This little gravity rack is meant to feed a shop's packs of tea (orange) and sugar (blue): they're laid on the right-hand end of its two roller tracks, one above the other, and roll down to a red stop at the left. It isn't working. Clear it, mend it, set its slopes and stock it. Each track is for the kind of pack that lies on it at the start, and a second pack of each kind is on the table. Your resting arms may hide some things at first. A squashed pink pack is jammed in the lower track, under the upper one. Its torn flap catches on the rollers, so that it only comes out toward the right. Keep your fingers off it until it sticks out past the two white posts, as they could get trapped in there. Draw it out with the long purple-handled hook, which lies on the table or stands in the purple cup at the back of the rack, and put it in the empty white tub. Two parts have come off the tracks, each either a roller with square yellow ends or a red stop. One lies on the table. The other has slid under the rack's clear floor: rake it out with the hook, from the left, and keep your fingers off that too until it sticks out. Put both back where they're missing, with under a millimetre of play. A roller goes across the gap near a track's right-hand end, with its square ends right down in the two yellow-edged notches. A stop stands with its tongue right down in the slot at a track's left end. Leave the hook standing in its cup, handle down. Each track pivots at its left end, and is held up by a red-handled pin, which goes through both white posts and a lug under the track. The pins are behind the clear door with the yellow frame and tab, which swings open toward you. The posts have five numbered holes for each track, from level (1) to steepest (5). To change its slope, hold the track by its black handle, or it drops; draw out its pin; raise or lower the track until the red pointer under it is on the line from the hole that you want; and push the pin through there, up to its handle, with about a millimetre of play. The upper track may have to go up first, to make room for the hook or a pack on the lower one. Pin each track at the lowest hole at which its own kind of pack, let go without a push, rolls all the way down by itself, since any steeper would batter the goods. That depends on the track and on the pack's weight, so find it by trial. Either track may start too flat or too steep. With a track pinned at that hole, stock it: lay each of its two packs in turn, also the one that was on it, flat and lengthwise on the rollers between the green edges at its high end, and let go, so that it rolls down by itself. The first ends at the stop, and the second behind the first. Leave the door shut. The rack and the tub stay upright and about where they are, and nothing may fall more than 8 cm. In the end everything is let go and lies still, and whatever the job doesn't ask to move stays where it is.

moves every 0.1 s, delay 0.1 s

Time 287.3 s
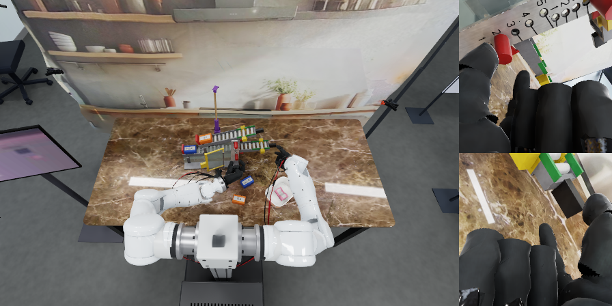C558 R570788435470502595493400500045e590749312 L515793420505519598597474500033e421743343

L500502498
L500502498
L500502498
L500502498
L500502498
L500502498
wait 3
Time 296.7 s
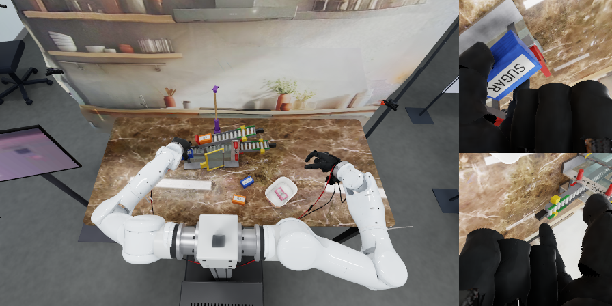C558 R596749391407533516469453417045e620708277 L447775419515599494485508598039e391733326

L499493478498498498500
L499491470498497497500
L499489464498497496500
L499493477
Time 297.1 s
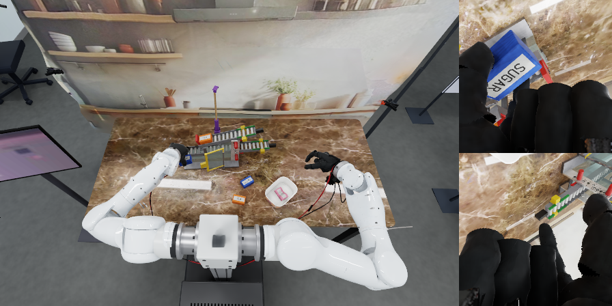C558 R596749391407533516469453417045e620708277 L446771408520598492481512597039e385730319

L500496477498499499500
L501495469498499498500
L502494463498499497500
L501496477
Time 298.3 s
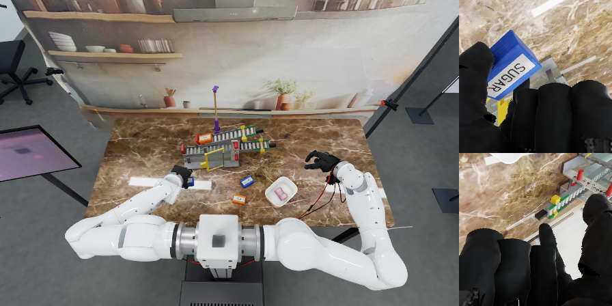C558 R596749391407534516469453417045e620708277 L451785386512599494492507599039e380727306

L506532510503507506500
L505522506501504503500
L503518505501503503500
L502515509502503503500
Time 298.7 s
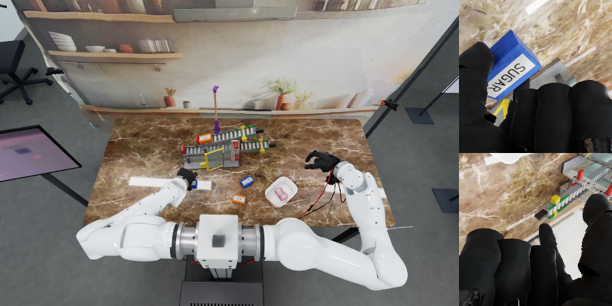C558 R596749391407534516469453417045e620708277 L453795390505600497499503600039e385734307

L501516506501502502500
L501512506501502502500
L501510504
L501508504501501501500
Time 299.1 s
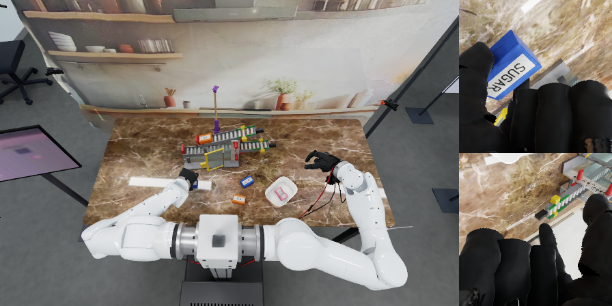C558 R596749391407534516469453417045e620708277 L453800392502600498501502600039e387737308

L501507504501501502500
L502506503
L501506503501501501500
L500506504
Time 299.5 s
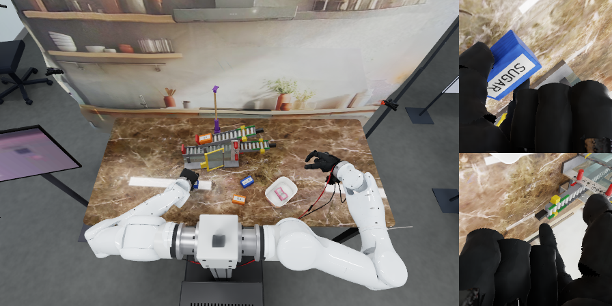C558 R596749391407534516469453417045e620708277 L453803394500600499502501600039e388738309

L501504502
hold
hold
hold
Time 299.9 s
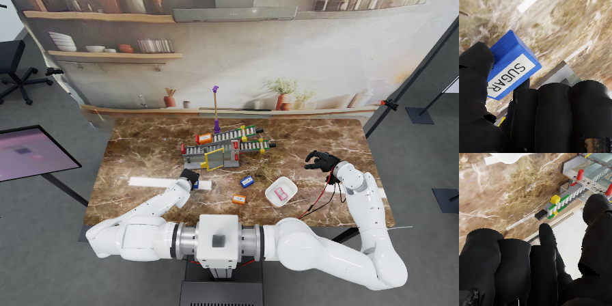C558 R596749391407534516469453417045e620708277 L453804394500600499502501600039e389739309

hold
L500504500502501500500
L500508499502500501500
L499512496501499501500
L500507497
L499506498
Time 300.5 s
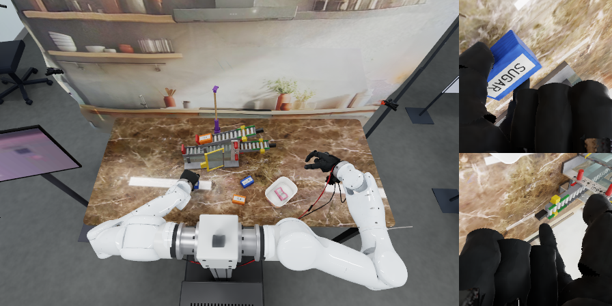C558 R596749391407534516469453417045e620708277 L453807394499600502503498600039e390740308

L500507499501499500500
L499509498
L500509497501499500500
L499506498
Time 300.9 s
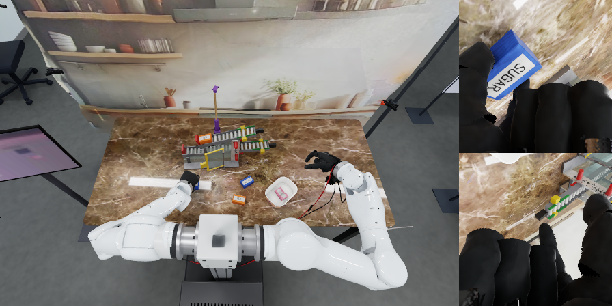C558 R596749391407534516469453417045e620708277 L453809394499600505502495600039e390740308

L500503498
hold
hold
hold
L500501499500499500520
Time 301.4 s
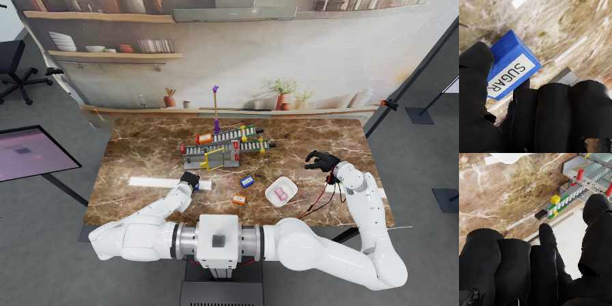C558 R596749391407534516469453417045e620708277 L453810394499600505502495600039e391741307

L500501499500499500520
L500501499500500500510
hold
hold
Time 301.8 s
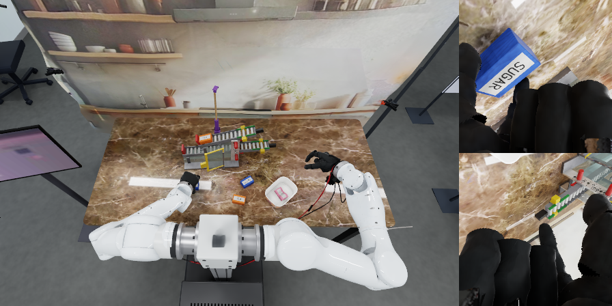C558 R596749391407534516469453417045e620708277 L453810394499600505501495600053e390741307

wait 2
L499490499
L499478499
L501470501
L501469502
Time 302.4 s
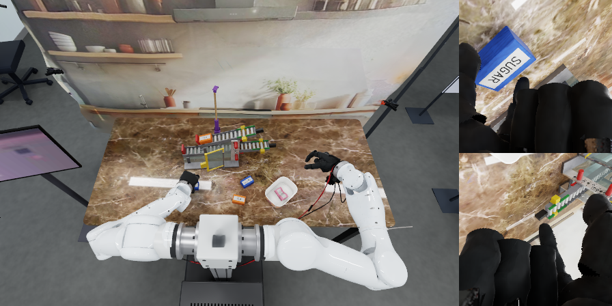C558 R596749391407534516469453417045e620708277 L453804393498600504501496600053e389739307

L501481502
L501493502
hold
hold
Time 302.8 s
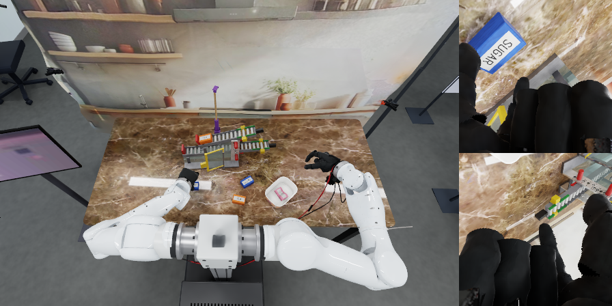C558 R596749391407534516469453417045e620708276 L453799393499600505501495600053e387737308

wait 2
R486504499502502500500 L498492502498498496500
R471508497504505500500 L496484503497495492500
R462512494504505501500 L492479505498494491500
R472508494502503501500 L494486503499496494500
R473509494502502501505 L494486503499496495500
